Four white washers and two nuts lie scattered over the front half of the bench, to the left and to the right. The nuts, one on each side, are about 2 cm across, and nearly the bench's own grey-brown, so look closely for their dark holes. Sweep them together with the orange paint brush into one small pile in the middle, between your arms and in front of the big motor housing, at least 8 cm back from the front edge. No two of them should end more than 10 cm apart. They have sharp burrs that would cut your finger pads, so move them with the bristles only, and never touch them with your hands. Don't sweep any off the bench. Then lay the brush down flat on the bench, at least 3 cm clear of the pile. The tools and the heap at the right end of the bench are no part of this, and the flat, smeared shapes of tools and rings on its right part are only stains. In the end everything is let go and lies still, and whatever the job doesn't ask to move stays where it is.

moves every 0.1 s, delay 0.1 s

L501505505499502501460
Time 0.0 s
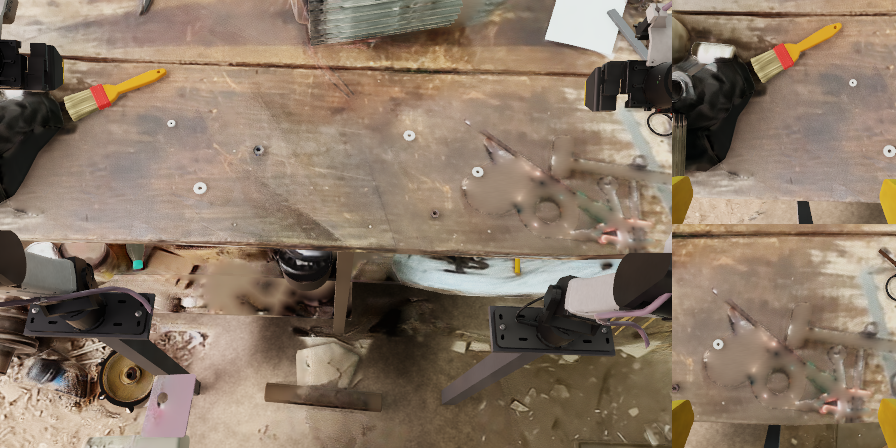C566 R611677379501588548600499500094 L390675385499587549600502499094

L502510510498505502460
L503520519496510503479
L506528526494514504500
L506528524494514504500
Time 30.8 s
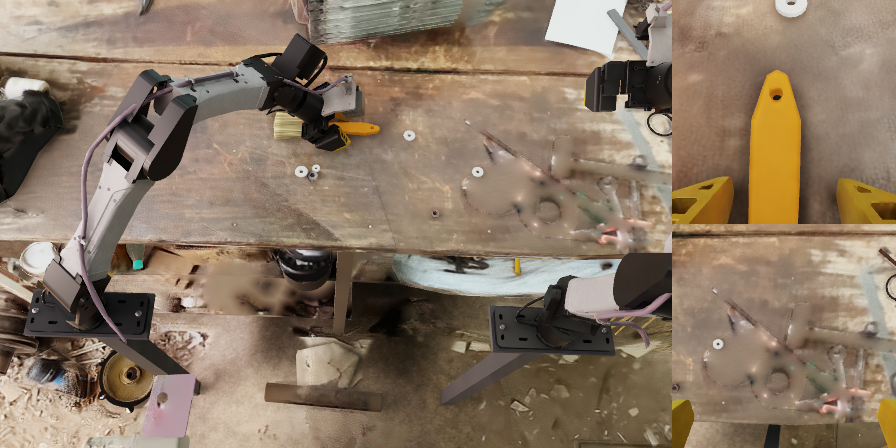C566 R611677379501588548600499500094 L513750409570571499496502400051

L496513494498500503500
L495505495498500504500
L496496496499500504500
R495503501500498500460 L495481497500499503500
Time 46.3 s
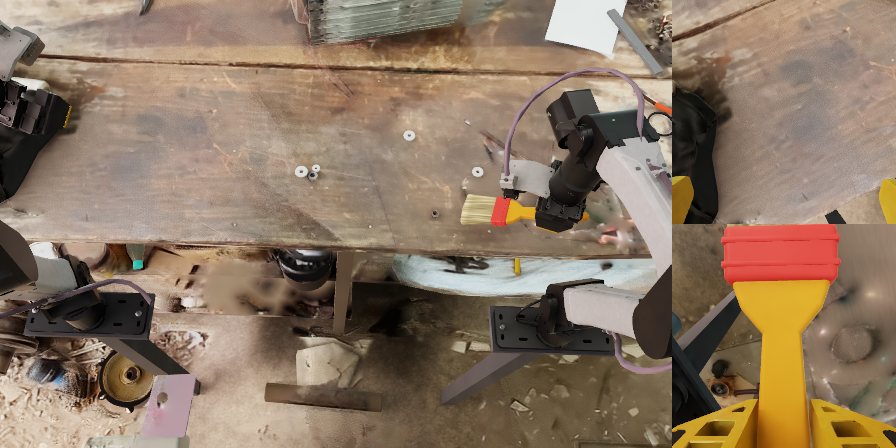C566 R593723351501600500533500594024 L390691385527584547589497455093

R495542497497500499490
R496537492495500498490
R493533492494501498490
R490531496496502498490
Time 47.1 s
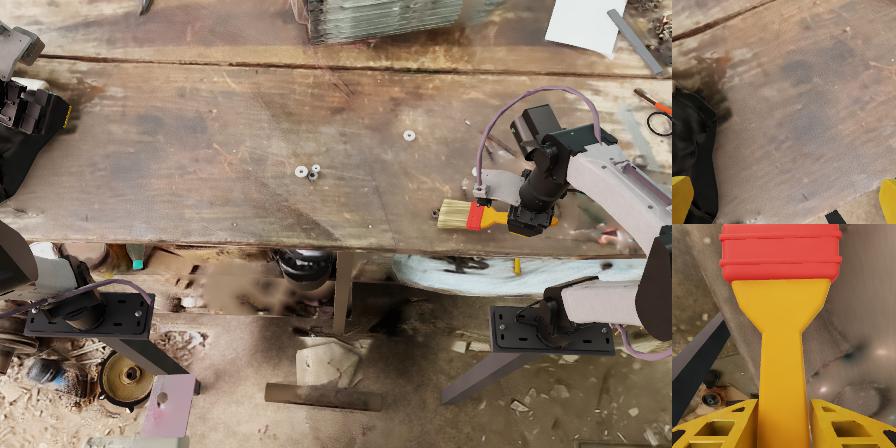C566 R584737355500600501530499595024 L390691385527584547589497455093

R464511508498504497490
R463509510499505498490
R462509511499505498490
R462509512499505498490
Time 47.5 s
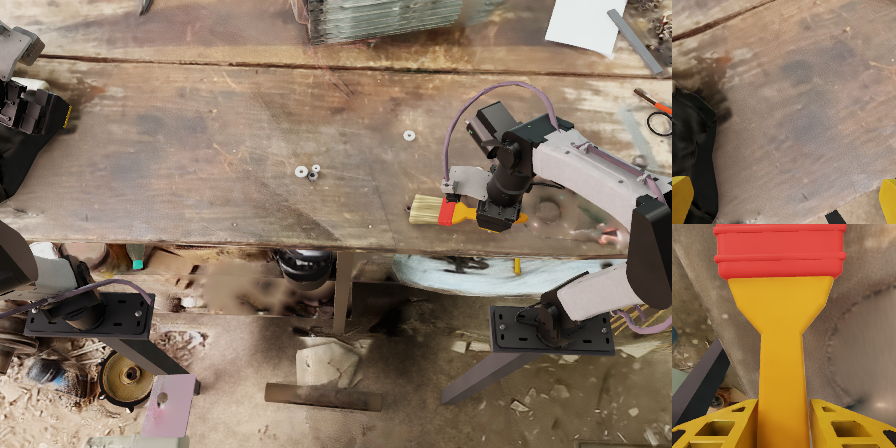C566 R570738358501600499529501596024 L390691385527584547589497455093

R460509512500504498490
R460509512500504498490
R460509512500504498490
R460509513500504498490
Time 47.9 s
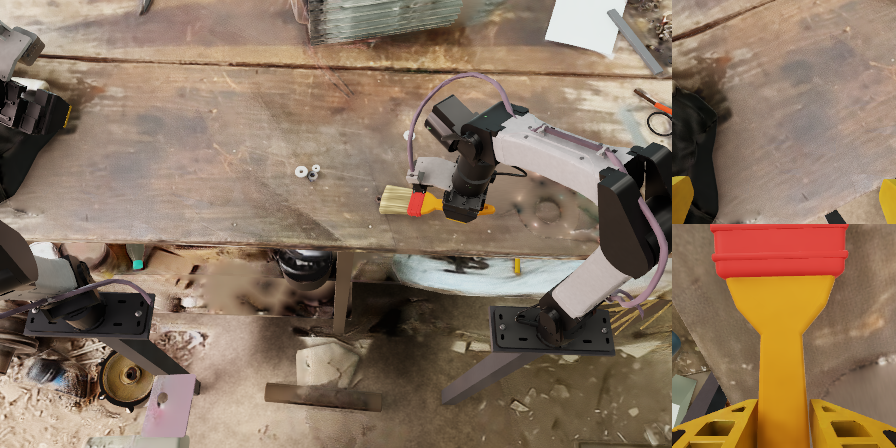C566 R557739363501600498530501595024 L390691385527584547589497455093

R460509512500504498490
R460509512500504498490
R463509510500503498490
R465509510500503498490
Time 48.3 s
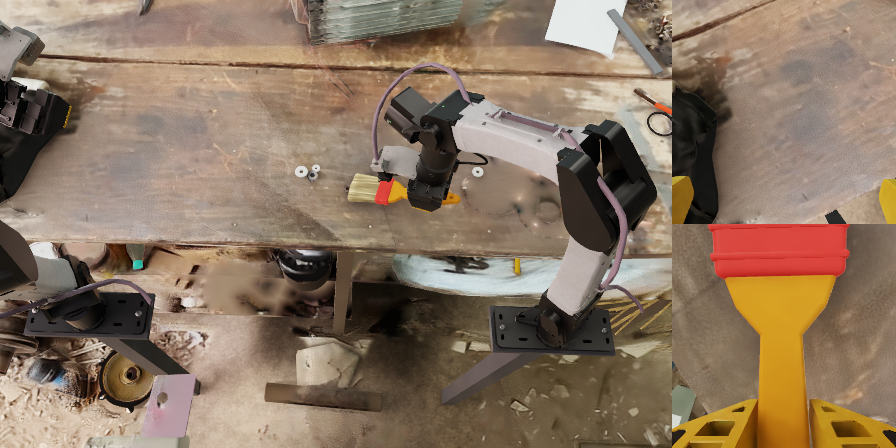C566 R544740369500600500531500595024 L390691385527584547589497455093

R473506506499503497490
R480504505499503497490
R494491501499502497490
R504480499500502498490
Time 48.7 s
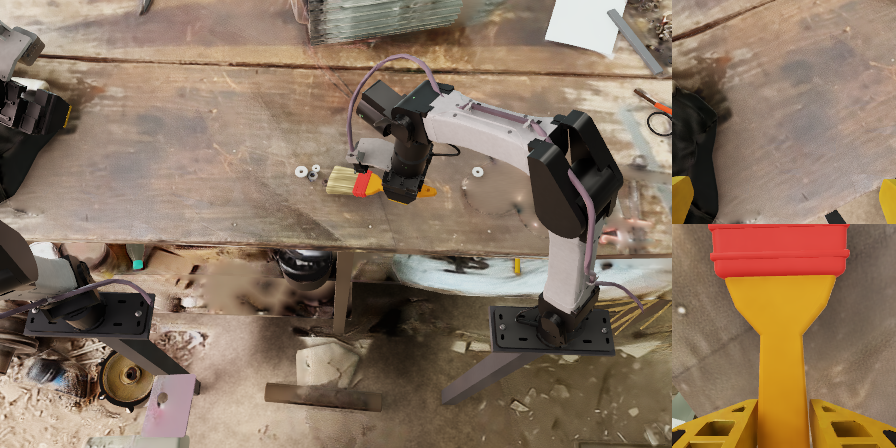C566 R535740371501600499532501595024 L390691385527584547589497455093

R521472498500502498490
R534465500501503498490
R541468503502503499490
R543478506503503499490
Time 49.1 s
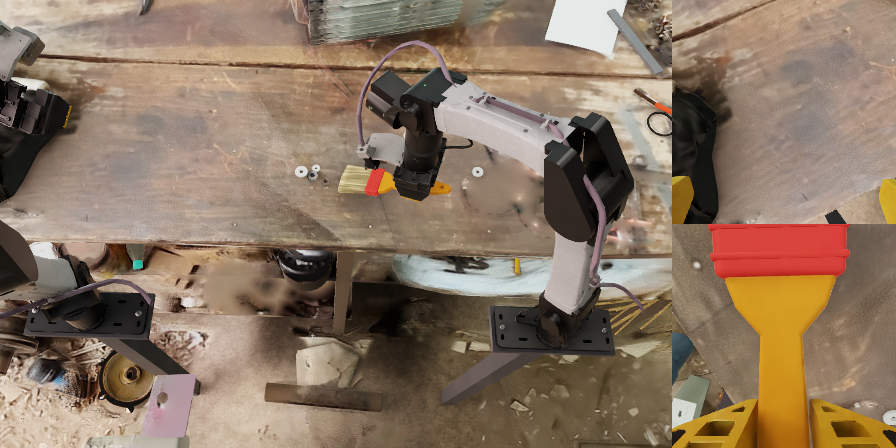C566 R542731369505600495534503594024 L390691385527584547589497455093

R546489503501501496490
R536500497499500494490
R537503497499499494490
R542503497499500494490
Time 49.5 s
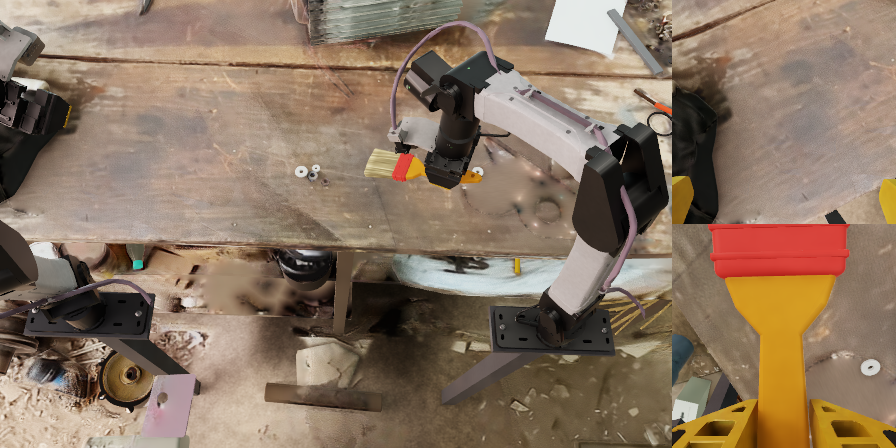C566 R553725371504600497538501592024 L390691385527584547589497455093

R550502498498501494490
R537502498499499495490
R537503497499498495490
R542504496498499494490
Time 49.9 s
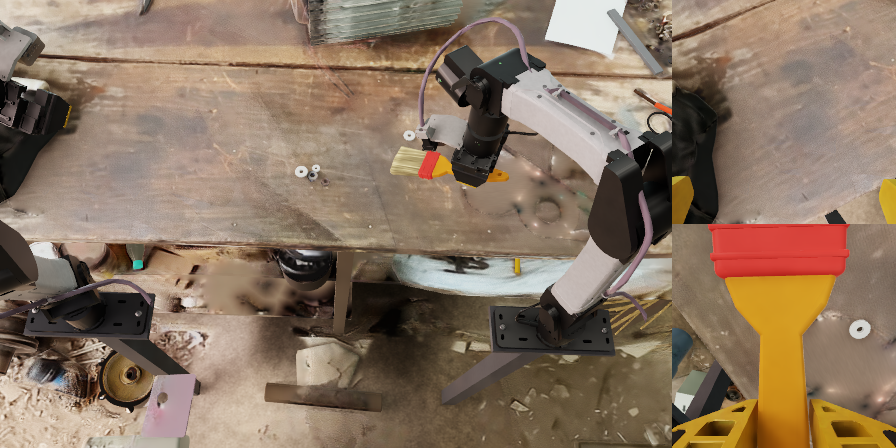C566 R564724371506600496541501591024 L390691385527584547589497455093

R550503496498500493490
R552503496498500493490
R552504496498499493490
R551505495497499493490
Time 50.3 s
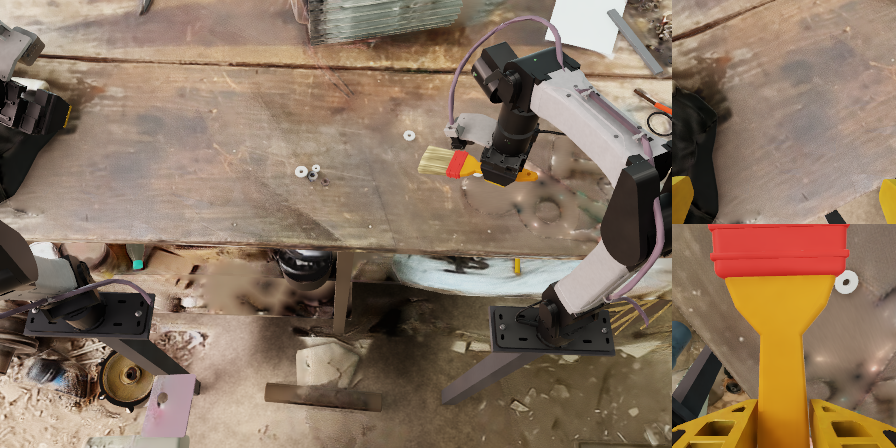C566 R577723371508600495544501590024 L390691385527584547589497455093

R551506495497499493490
R551506494496498493490
R550505494496498493490
R535505493496497494490
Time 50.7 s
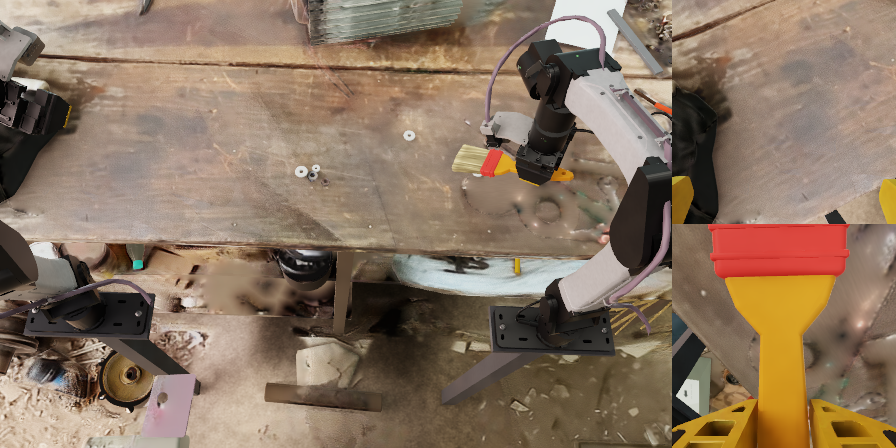C566 R592723372511599493548500588024 L390691385527584547589497455093

R531505492496497494490
R530506492496497495490
R532506491496499495490
R528506492496498495490
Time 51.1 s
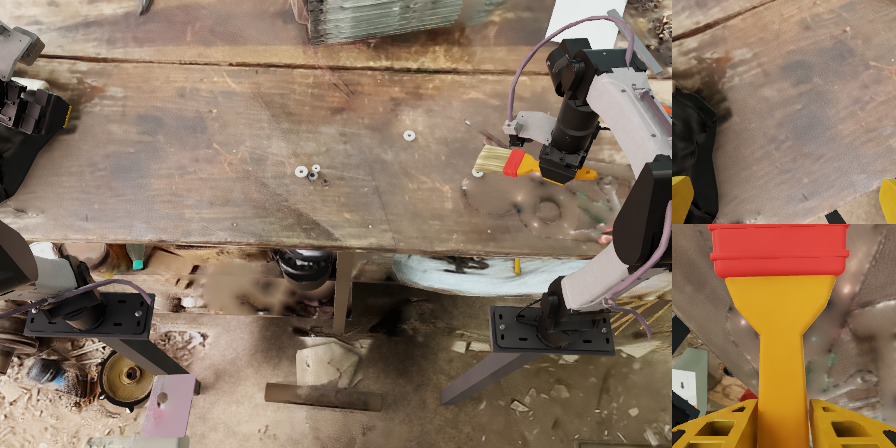C566 R602723372514599492548500588024 L390691385527584547589497455093

R523505492497498495490
R519506493497498496490
R516506492497498496490
R515506492497499496490
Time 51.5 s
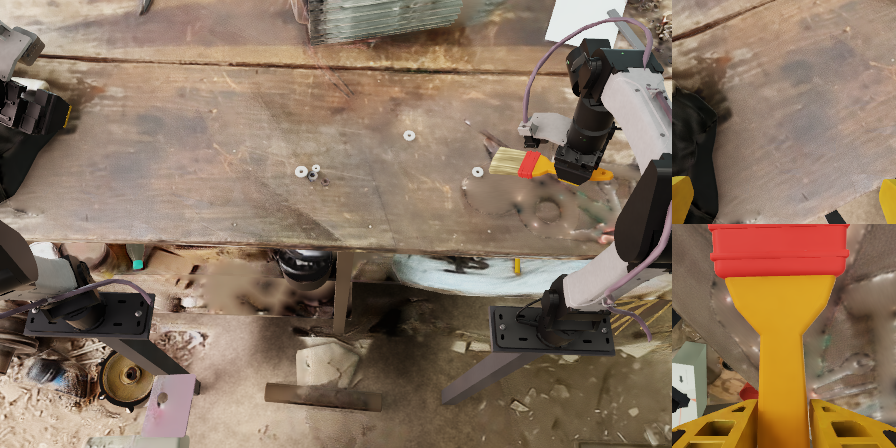C566 R608723371516598491548500588024 L390691385527584547589497455093

R515506492497499496490
R515506492497499496490
R515506493497499497490
R512506493497499497490
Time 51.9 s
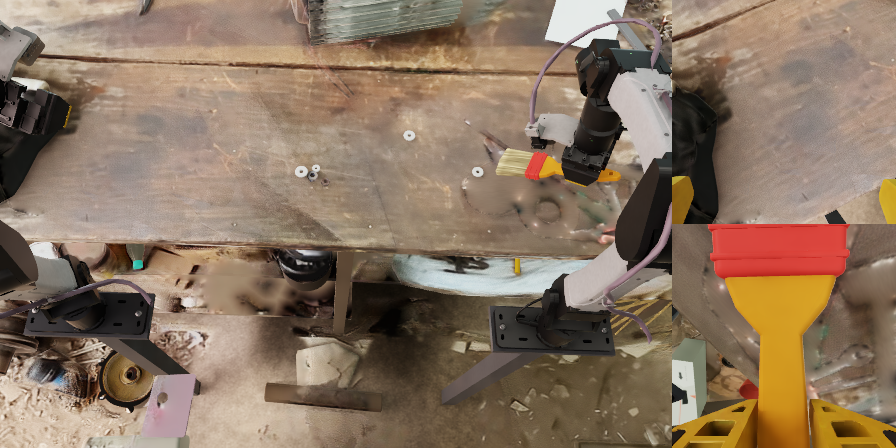C566 R611723371517598490548501588024 L390691385527584547589497455093

R509506493497499497490
R506506494497499497490
R506506494497499497490
R506506494498499497490
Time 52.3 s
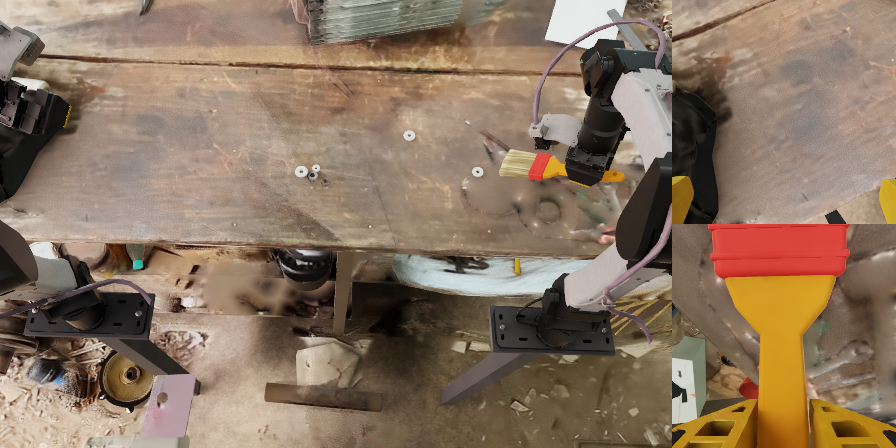C566 R612723371517598490548501588024 L390691385527584547589497455093

R506506494498499497490
R505505495498500498490
R503503497
R502502499
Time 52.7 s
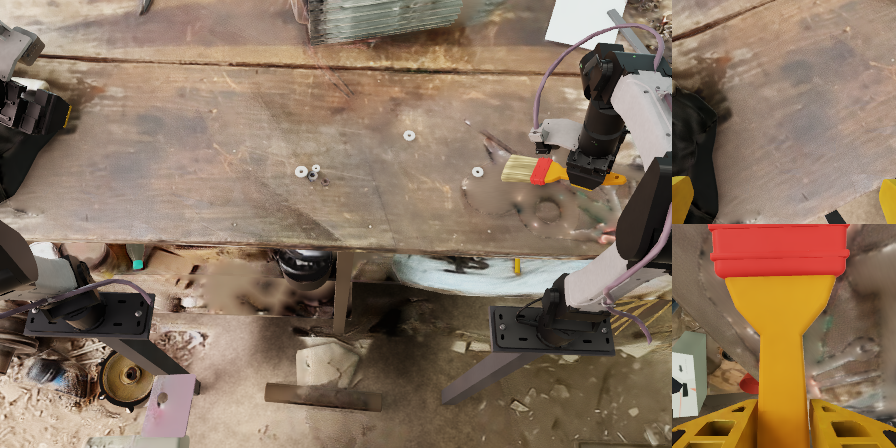C566 R613724369519598488547502588024 L390691385527584547589497455093

hold
hold
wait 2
R499507500
R498514501
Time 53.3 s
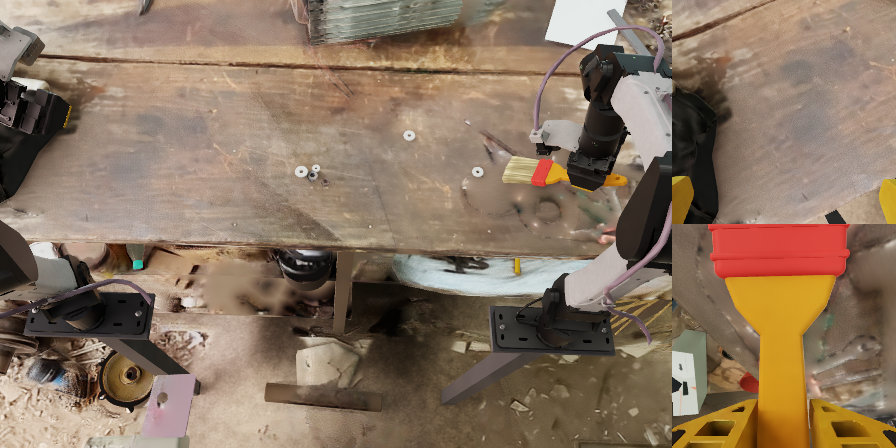C566 R613724369519597488547501588024 L390691385527584547589497455093

R497526500500500501490
R495536500500500502490
R495528498
R490524499497500502490
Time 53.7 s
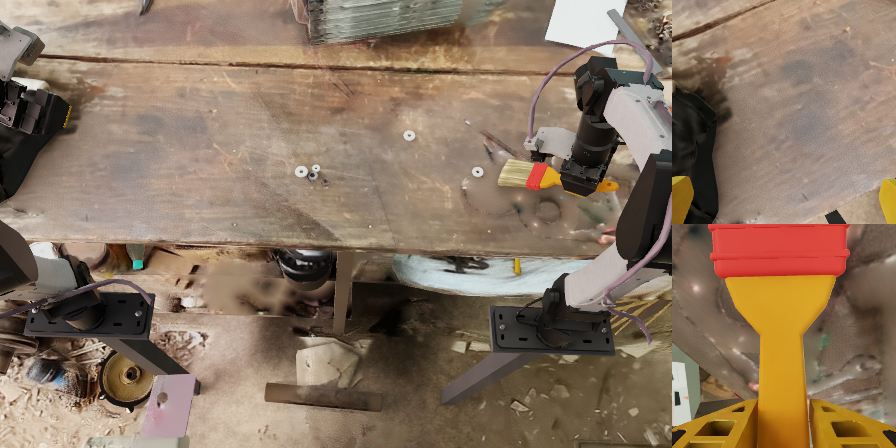C566 R613732370519598491547498588024 L390691385527584547589497455093

R486523504497500502490
R479522506497500502490
R472519506496501502490
R465514509496502501490
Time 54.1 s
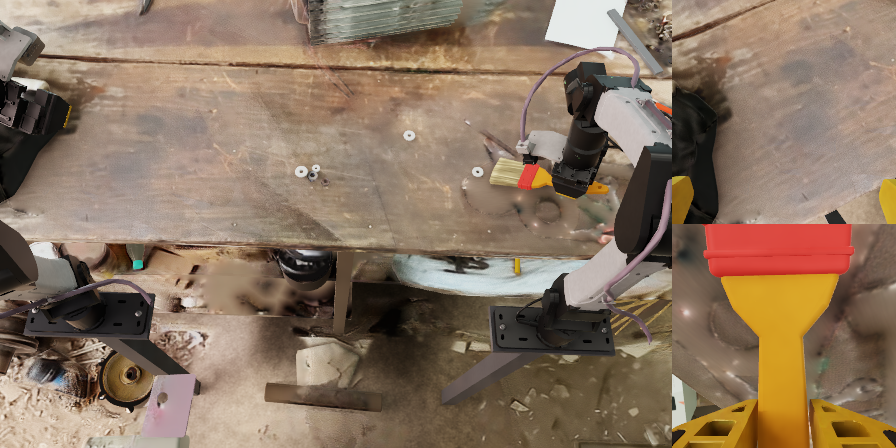C566 R611737372519598493546498589024 L390691385527584547589497455093

R462511513496502501490
R458508519498503501490
R457506522499504501490
R456505523499503501490
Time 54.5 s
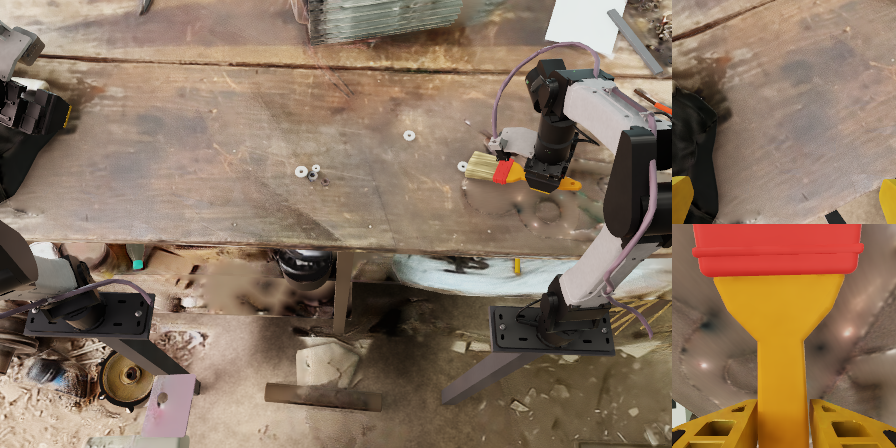C566 R600740377519598491544500590024 L390691385527584547589497455093

R457506524499502501490
R460506528500496501490
R463506531499492501490
R469505534499485501490
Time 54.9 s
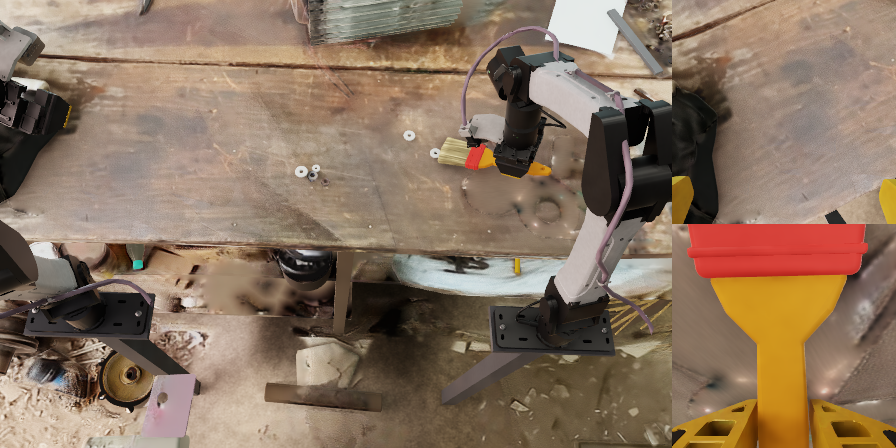C566 R588741386520598492541499591024 L390691385527584547589497455093

R474504535499480501490
R479504534498475501490
R481503533498472500490
R480503532498471500490
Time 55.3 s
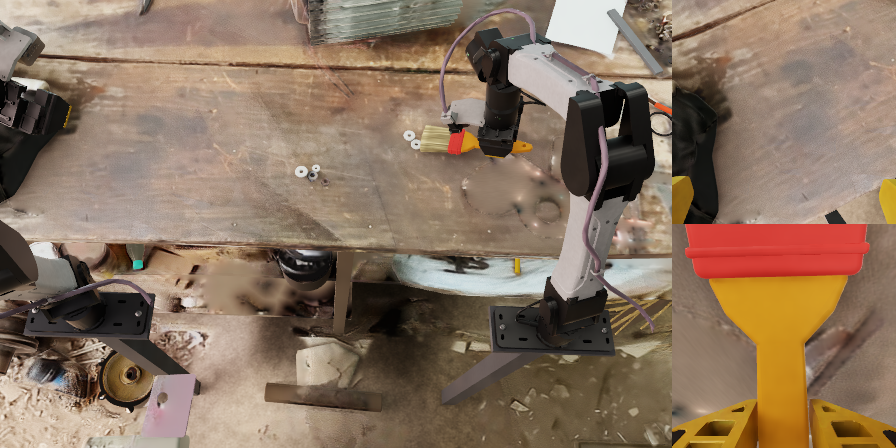C566 R582742397519598496524499597024 L390691385527584547589497455093

R479503531498470499490
R476504530498469499490
R474504528497469499490
R468505524497470499490
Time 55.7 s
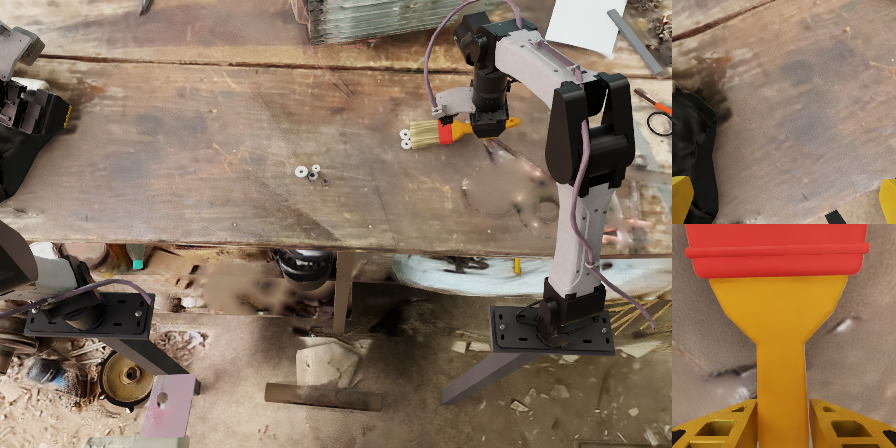C566 R577743408519598502497499600024 L390691385527584547589497455093

R462506520498471499490
R456506511498475499490
R452507502497479498490
R451507493497486499490
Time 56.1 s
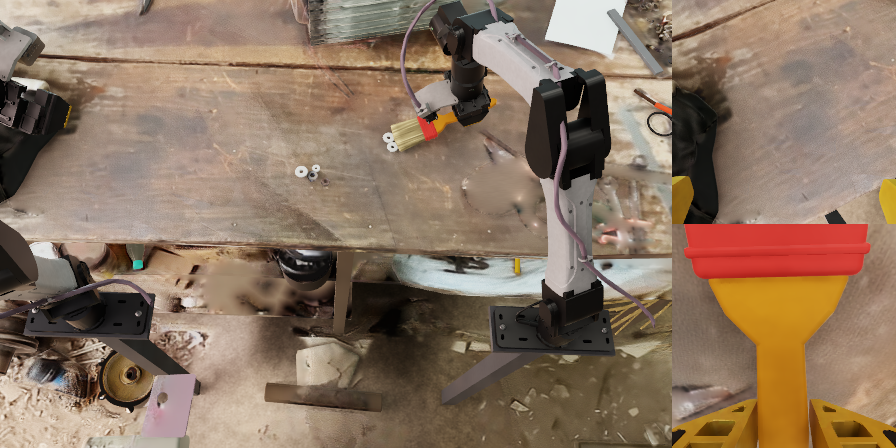C566 R567743415518598507470499595024 L390691385527584547589497455093

R452507488498491499490
R454508484499496499490
R454508482
R457508482
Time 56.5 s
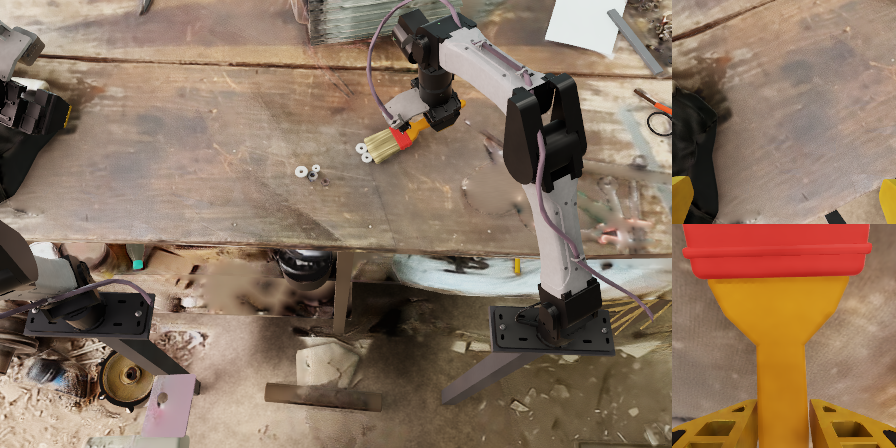C566 R553743411518598508459500591024 L390691385527584547589497455093

R459508482
R465507485
R470505487499503500490
R481495493
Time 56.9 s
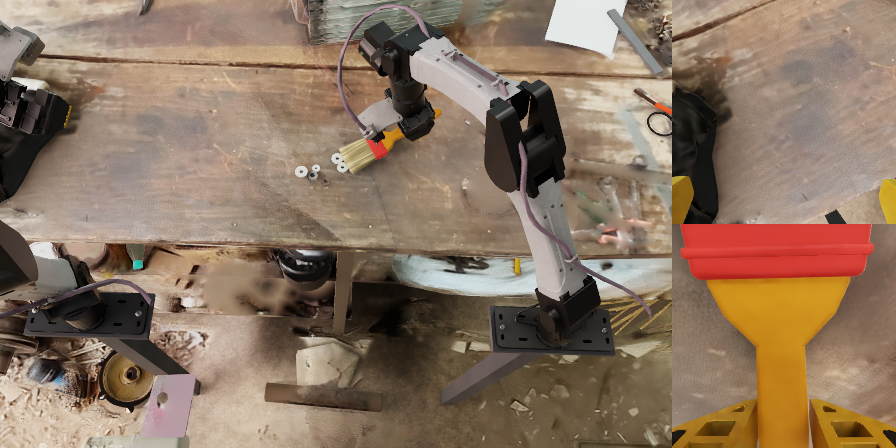C566 R541743406519598508458500591024 L390691385527584547589497455093

R490485497
R504481506498502504490
R514484511497502508490
R513489509497501507490
